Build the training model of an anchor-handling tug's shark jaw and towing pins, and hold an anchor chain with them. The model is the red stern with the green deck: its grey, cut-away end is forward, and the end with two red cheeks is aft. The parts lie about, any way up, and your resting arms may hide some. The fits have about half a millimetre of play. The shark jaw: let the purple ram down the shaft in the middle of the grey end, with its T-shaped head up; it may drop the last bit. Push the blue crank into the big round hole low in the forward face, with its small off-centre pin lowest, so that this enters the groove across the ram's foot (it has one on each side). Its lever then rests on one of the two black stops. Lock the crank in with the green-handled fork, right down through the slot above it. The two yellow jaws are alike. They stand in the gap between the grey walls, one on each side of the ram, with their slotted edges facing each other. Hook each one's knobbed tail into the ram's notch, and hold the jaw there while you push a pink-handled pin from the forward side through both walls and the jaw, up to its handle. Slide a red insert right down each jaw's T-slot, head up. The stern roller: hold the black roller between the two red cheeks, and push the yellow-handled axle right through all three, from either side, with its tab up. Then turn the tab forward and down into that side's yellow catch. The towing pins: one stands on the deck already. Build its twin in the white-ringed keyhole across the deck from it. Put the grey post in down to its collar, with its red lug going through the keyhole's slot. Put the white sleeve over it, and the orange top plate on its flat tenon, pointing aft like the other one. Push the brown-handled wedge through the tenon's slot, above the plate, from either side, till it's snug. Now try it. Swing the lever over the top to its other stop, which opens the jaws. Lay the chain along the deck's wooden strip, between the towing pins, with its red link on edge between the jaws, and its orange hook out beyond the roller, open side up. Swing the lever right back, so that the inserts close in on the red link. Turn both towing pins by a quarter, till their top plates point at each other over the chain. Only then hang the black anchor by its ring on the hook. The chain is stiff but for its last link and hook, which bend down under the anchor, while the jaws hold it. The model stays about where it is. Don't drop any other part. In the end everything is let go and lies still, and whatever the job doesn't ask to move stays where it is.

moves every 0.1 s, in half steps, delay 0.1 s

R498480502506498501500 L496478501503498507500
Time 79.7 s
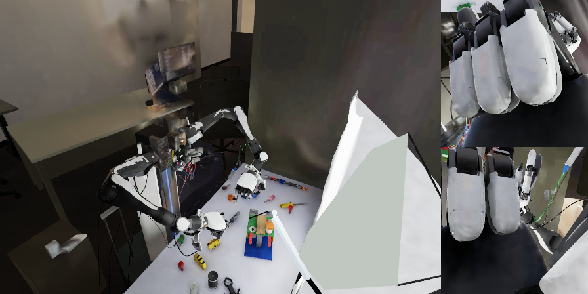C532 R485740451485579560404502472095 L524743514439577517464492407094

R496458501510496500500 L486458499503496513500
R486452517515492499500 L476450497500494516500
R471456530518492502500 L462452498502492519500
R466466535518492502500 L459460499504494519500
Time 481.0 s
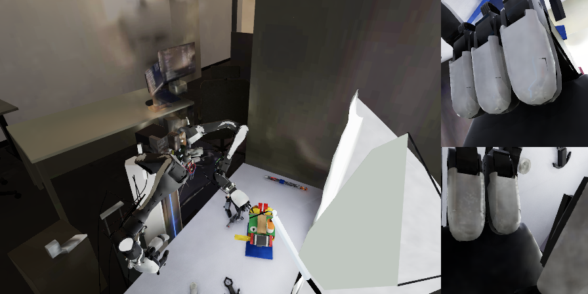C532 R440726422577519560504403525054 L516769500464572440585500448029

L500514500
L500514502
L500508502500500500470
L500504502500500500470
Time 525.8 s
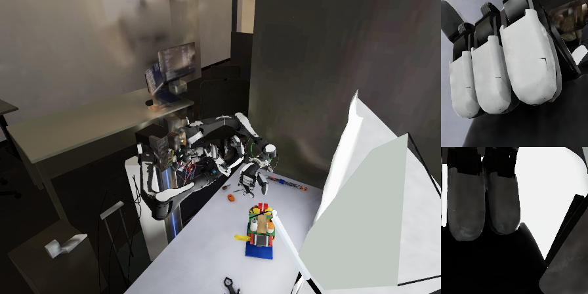C532 R501632469480424438408536486070 L542705476522576438406500466042

R523540433504512511500
R517546430504512511500
R513552429506512510500
R512548435506512510500
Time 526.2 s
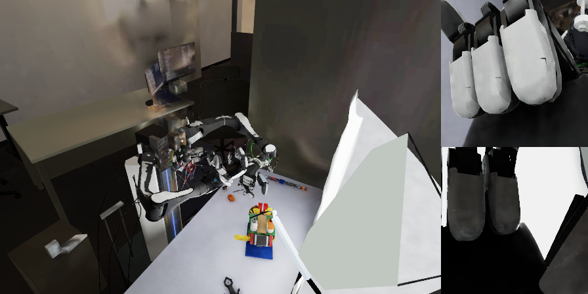C532 R505640459483424438405530490070 L542705476522576438406500466042

R506550436506510510500
R500554434508510510500
R499552438508510510500
R497554440512510511500
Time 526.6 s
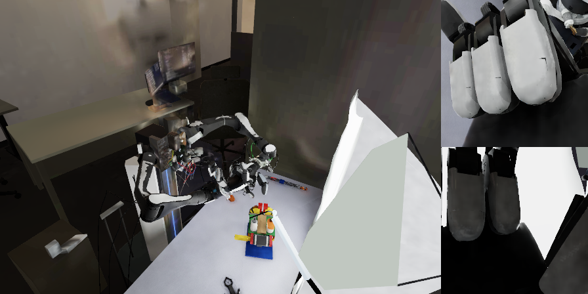C532 R506650451485424437403524494070 L542705476522576438406500466042

R493558437513510513500
R492554443512510513500
R486556442513510513500
R482560443517510514500
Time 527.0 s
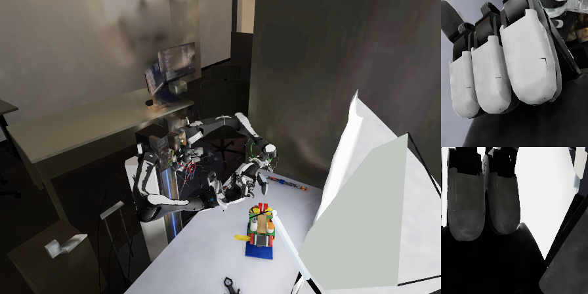C532 R506660443489426434401516498070 L542705476522576438406500466042

R483554449517510514500
R480552451517510514500
R476556450519510514500
R476554452517510514500
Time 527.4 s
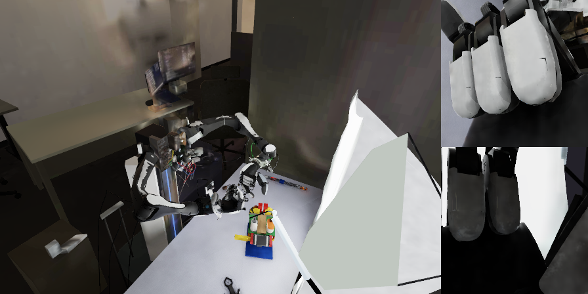C532 R503671435493431428400507503070 L542705476522576438406500466042

R474554451519510516500
R470558448521510517500
R471552453519510514500
R471550455519512514500
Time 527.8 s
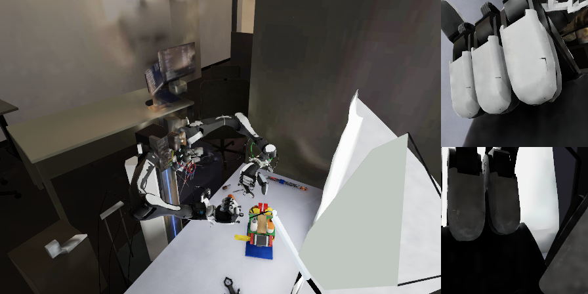C532 R499682428498438422400495507070 L542705476522576438406500466042

R468556452521512517500
R471550457517512516500
R469550454517512516500
R468554450521514515500
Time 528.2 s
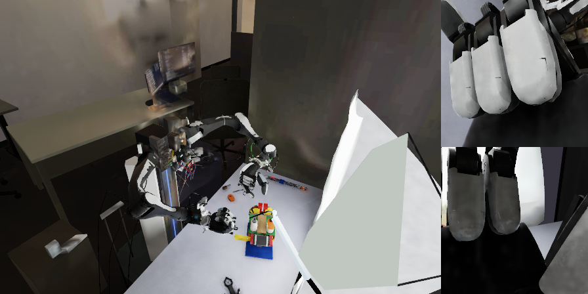C532 R495692422500446416402484510070 L542705476522576438406500466042

R469550454517514514500
R469548454515514514500
R468552448517514514500
R470550448515516514500
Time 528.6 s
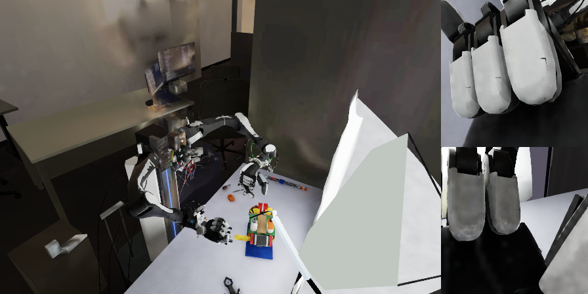C532 R491702415501456410405473512070 L542705476522576438406500466042

R470548448513516513500
R471552445515516514500
R473548447514516511500
R476542452512516511500
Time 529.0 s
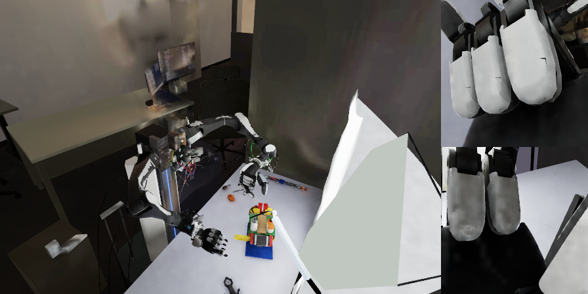C532 R487712408499465406409462515070 L542705476522576438406500466042

R479540456510514508500
R480536459509512506500
R481530465507512506500
R484522472507510504500
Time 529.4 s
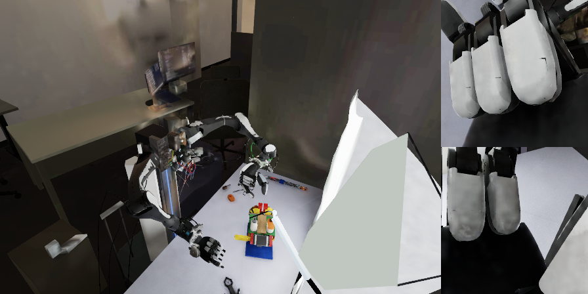C532 R485719401497469405412456518070 L542705476522576438406500466042

R487518477508510502500
R487514477506510501500
R487514477504510501500
R486514479504510501500
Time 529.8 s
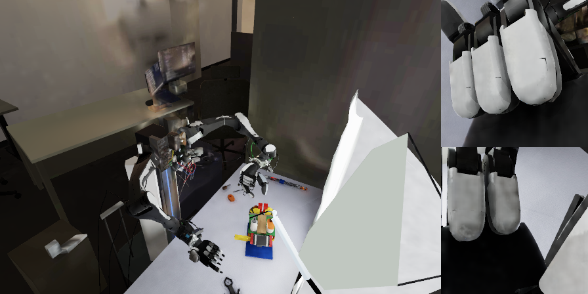C532 R484722399496471404414453518070 L542705476522576438406500466042

R486514479506510501500
R486514481506508501500
R486510481504508501500
R487504485504508501500
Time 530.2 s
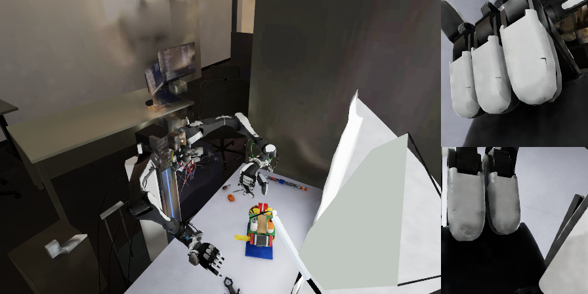C532 R484725397496473404415450518070 L542705476522576438406500466042

R488502487502508498500
R488500487503508497500
R488500489503508497500
R488500489503508497500
R488498489502508498500
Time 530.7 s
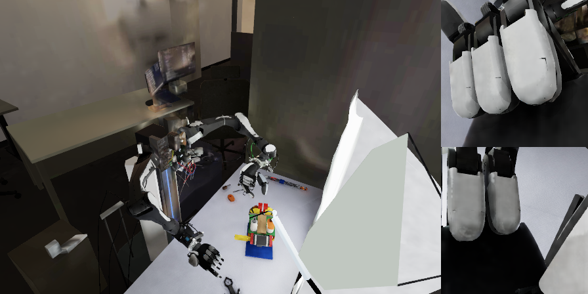C532 R483725396495473404415450518070 L542705476522576438406500466042

R493498492
R495498495
R498500498
hold
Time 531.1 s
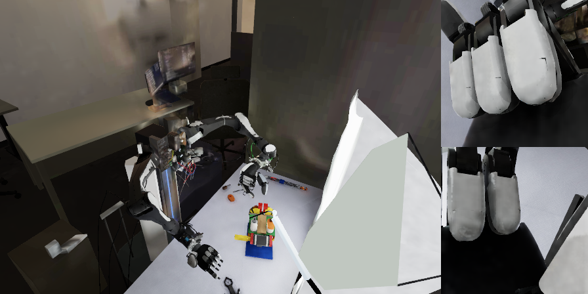C532 R482726395493474404416450520070 L542705476522576438406500466042

hold
L493512515504500501508
L485526530505498503508
L477538548509498504507
L473544558511498505505
L480536553509498504505
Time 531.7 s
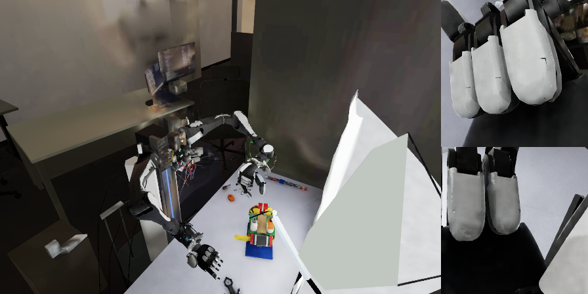C532 R482726395492474404416450520070 L540709481522578441406500465045

L482536555509498504500
L479538559509496504500
L477542560511496505500
L477540560511496505500
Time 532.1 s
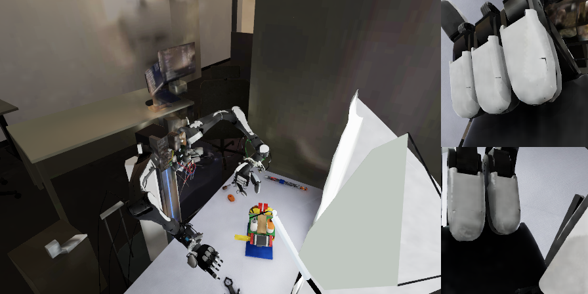C532 R482726395492474404416450520070 L535717492520582447407500464046

L476540562511496505500
L477540560513498505500
L474540562513498505500
L474538562511498506500
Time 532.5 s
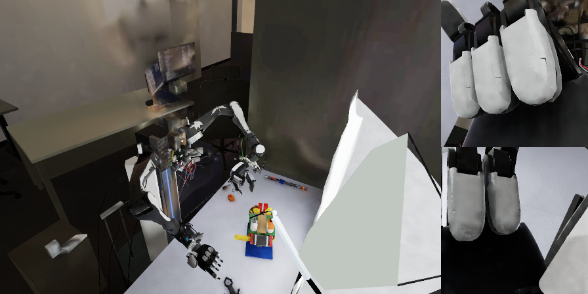C532 R482726395492474404416450520070 L531724503519586453407500463046

L472540561511498506500
L474540562511496506500
L472542561513496507500
L473540560513498507500
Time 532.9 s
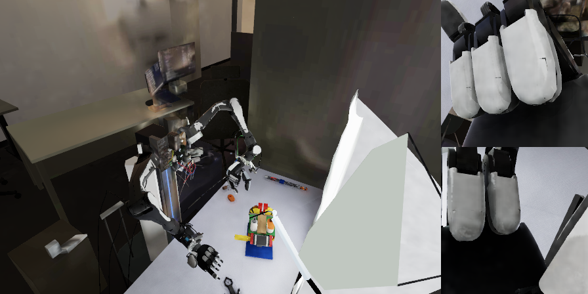C532 R482726395492474404416450520070 L526732515517589458408500462046

L473540558513498507500
L471544559513496507500
L469544557513498507500
L469548559515498507500
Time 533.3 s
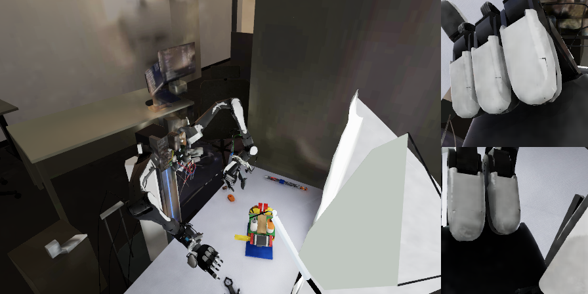C532 R482726395492474404416450520070 L522738524516592463408500461046

L473548558513496507500
L473548556513496507500
L477548550514496509500
L479544540513496507500
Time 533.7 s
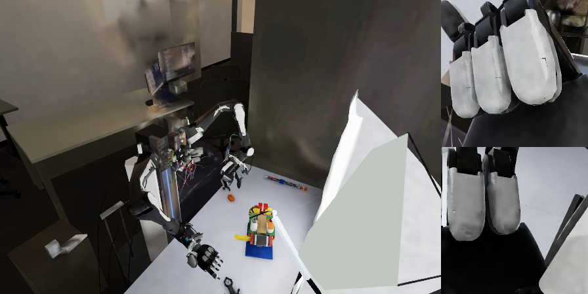C532 R482726395492474404416450520070 L518747535514595471409501460046

L483538531509498506500
L488532526509498504500
L491524521505498503500
L493520513505498503500
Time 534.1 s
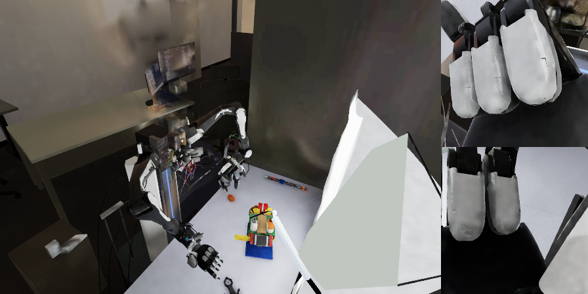C532 R482726395492474404416450520070 L514754542510597478409500458046

L494520507505498503500
L497520503506500501500
L497518503506500501500
L498516502
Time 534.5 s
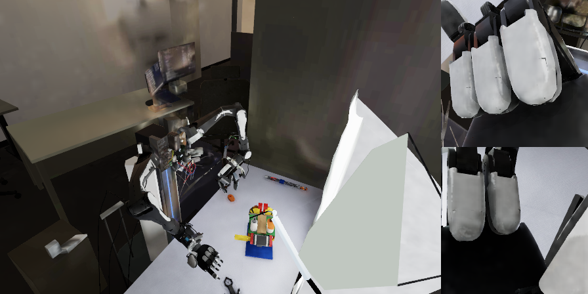C532 R482726395492474404416450520070 L514758544509598482410500457046

L495516503503500503500
L495514503
L498508500
hold
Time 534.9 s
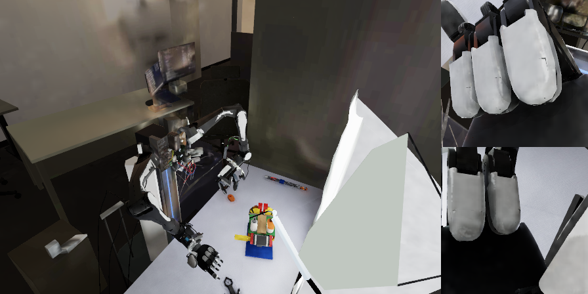C532 R482726395492474404416450520070 L513760544507598484410500457046

hold
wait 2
L500518498
L501530496
L501534496
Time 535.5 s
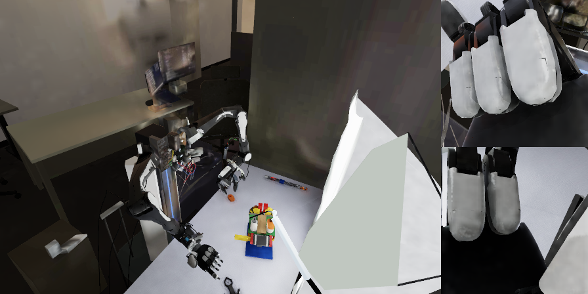C532 R482726395492474404416450520070 L513762544508598484410500457046

L497522497
L497518497
L499518496
L501518496
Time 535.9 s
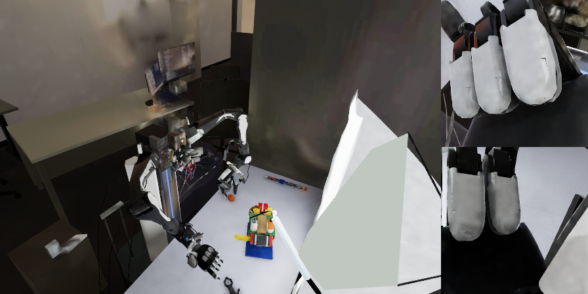C532 R482726395492474404416450520070 L513766544508598484410500457046

L500516498
L498512498
L498512498
L498514498
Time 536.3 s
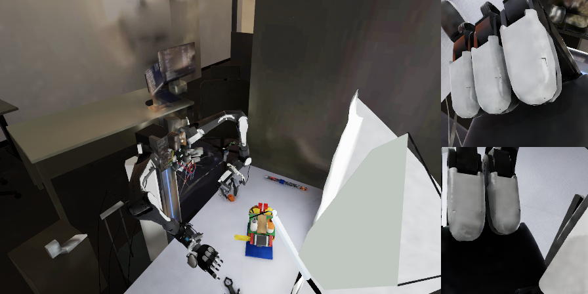C532 R482726395492474404416450520070 L514769543508598484410500457046

L500512498
L498506498502500500460
L498506500502500500460
L497504497500500500466
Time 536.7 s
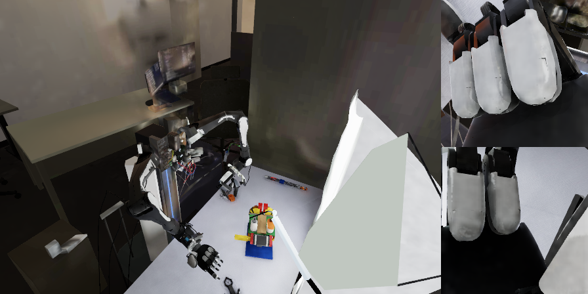C532 R482726395492474404416450520070 L515770543508599485409501457035

L494502499500500502471
L494502499500500502471
L496502499500500502471
L496502499
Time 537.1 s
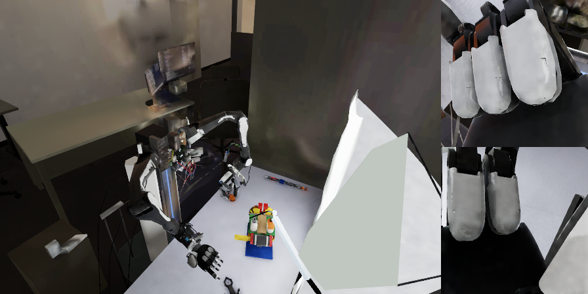C532 R482726395492474404416450520070 L515770543508599485409501458032

L496502499
L496502499
L496502499
L496502499
L496502499
L496502499
L496502499
L496502499
L496502499
L496502499
L496502499
L496502499
L496486499
L497470497
L500454482
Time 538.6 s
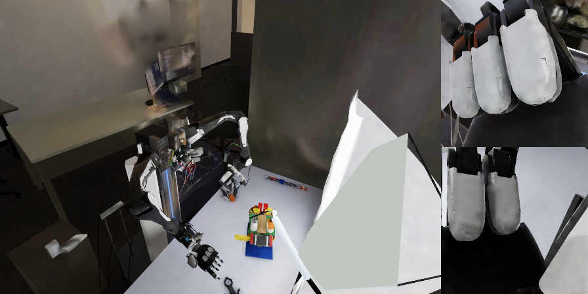C532 R482726395492474404416450520070 L514770543507599485410500457032

L513442468
L522448447
L522458437499500494490
L522468439497500493490
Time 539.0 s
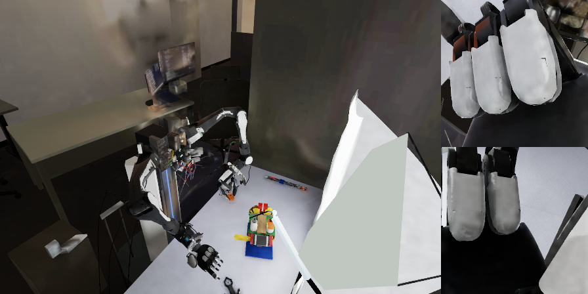C532 R482726395492474404416450520070 L513763537505599486410498457032

L518474436497500495490
L517482432
L515484430
L514490427
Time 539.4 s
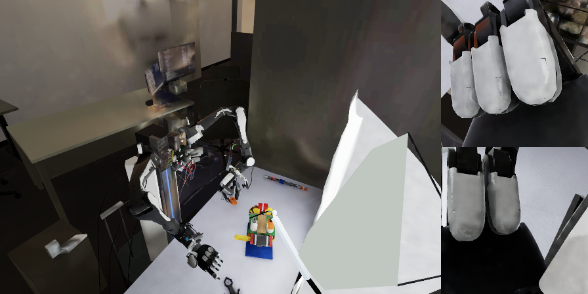C532 R482726395492474404416450520070 L516759522506599487410500456032

L514496427
L517498432
L514506444
L512514455
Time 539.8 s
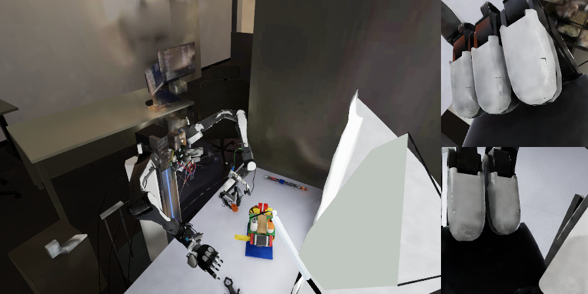C532 R482726395492474404416450520070 L517758509506599486410500456032

L510518465
L508514475
L507514487
L509516498
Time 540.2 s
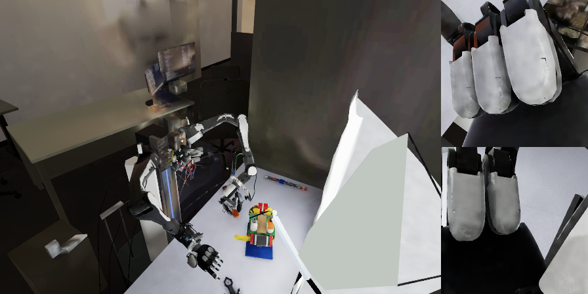C532 R482726395492474404416450520070 L518761502507599485410500457032

L510516502
L509514504
L509512506
L509510506
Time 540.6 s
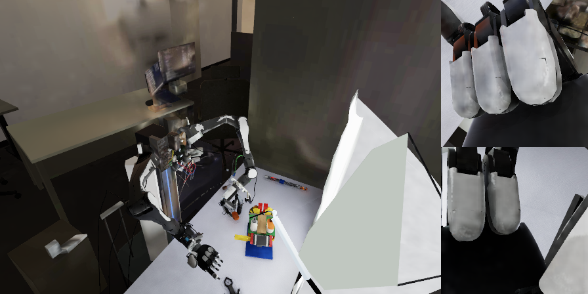C532 R482726395492474404416450520070 L518764501507599485410500457032

L511510506500496500490
L511510506
L510508508
L508502508
